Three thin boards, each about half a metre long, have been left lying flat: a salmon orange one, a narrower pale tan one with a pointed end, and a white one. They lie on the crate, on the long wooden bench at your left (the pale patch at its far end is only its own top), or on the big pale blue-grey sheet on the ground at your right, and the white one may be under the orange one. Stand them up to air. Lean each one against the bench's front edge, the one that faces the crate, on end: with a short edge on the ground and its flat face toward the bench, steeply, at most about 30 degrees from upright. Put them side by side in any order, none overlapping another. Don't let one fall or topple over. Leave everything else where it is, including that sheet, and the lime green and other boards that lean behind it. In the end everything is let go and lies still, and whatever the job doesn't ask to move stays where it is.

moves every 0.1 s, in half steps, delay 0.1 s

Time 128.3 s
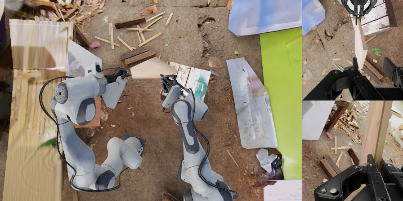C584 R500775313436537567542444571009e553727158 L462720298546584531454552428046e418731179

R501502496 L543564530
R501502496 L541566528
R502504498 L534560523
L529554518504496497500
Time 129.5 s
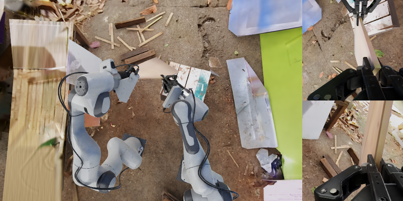C584 R501775313436538567542444571009e553727158 L470734304545584530453551428010e419731178

R493500497 L502500500502496498491
R494500499 L502500500500498498491
R496500499 L502500502498498500491
R496500499
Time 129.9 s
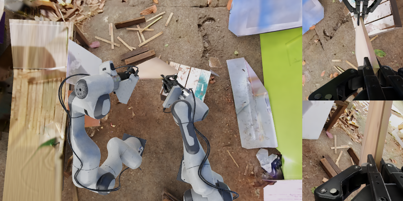C584 R501775313436538567542444571009e553727158 L470734303545583532455552428010e418731177

R496500499
R496500499
R496500499
R496500499500500500540
R496500499500500500540
R498500498500500500538
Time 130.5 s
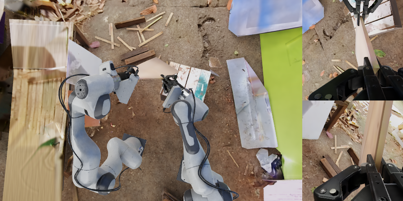C584 R500775312436538567542444571016e553728158 L471734303545584532455552427010e418731177

R504502501500500500530 L496496501
R509504505500502500521 L492492499
R511506506498502500513 L491488497
R511506506 L491490497
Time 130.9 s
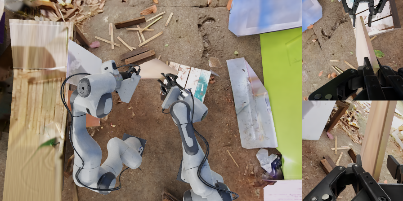C584 R499774312436537567541443571048e553728157 L472735304544584531455551426010e419731178

R509506507 L493492497
R507506505 L495496497
R503506504 L497500496
R500504502 L497502496
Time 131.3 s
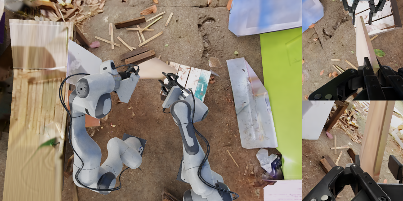C584 R500775312436537567542443571050e553728157 L471734304544584532456551427010e419731178

hold
hold
hold
R519488481
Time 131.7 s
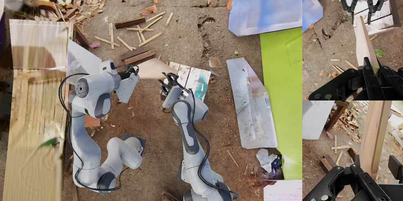C584 R500775312436538567542444571050e553728157 L470734304544584531455551427010e419731178

R538478460
R544472448
R552466431
R554462419
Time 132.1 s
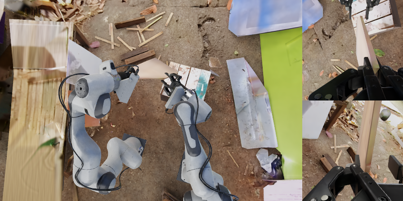C584 R505773311436537567542444571050e553728154 L470734304544584532455551427010e419731177

R548468419
R530478436 L476510500500502498491
R515490453 L445520501500504500491
R501500469 L421528500
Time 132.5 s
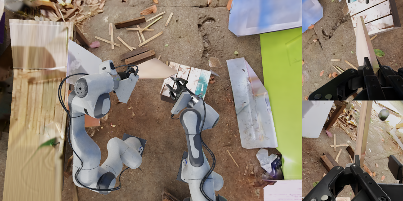C584 R512768303437537568543444571050e551729144 L469734304544584531454551427010e419731177

R499502478 L435524498
R497502484 L432528495500504500491
R497500484 L430532495
R498498486 L418536495500504502491
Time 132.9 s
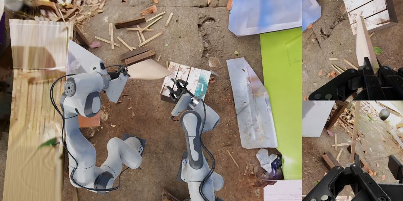C584 R512768301437538567542444571050e550729142 L458737304546584530453551428010e416732176

R500496490 L435530496
R499498494 L430532495500502502491
L426532494501504504491
L416538491501504504491
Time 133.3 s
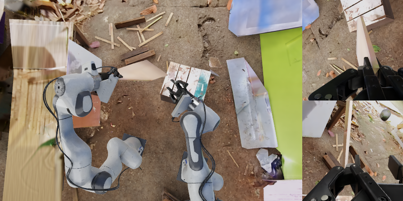C584 R512768300436538567542444571050e550730141 L447741304547583529452552429010e414733175

L432530493
L430532491501502506491
L427534487501504506491
L415538487501504506491
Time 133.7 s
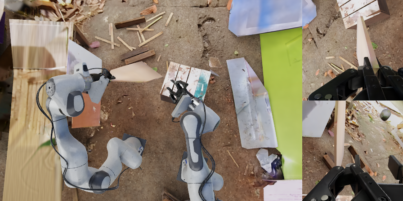C584 R512768300436538567541444571050e550730140 L437745303548583528451552430010e411734174

L433532488501504506491e498504490
L431532487499504506491e499502492
L428534483499504506491
L418538483499506506491
